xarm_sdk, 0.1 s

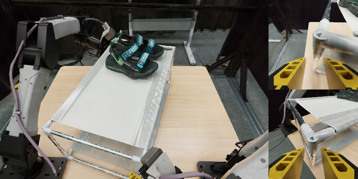R -31 -30 131, 64 68 -36, 73 -68 1, 36. L 496 86 120, -1 -89 -45, -100 0 3, 40. Camera -163 -26 548, 69 4 -72, 3 -100 -2
right.set_servo_cartesian([-31.1, -30.0, 131.5, 178.1, -69.0, 48.6])
right.set_gripper_position(330)
left.set_servo_cartesian([495.6, 86.3, 120.4, 176.4, -63.4, -86.6])
left.set_gripper_position(358)

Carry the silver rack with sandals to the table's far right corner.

right.set_servo_cartesian([-31.7, -29.1, 131.1, 177.2, -68.9, 49.4])
right.set_gripper_position(327)
left.set_servo_cartesian([495.7, 86.7, 120.8, 176.9, -63.4, -87.0])
left.set_gripper_position(348)
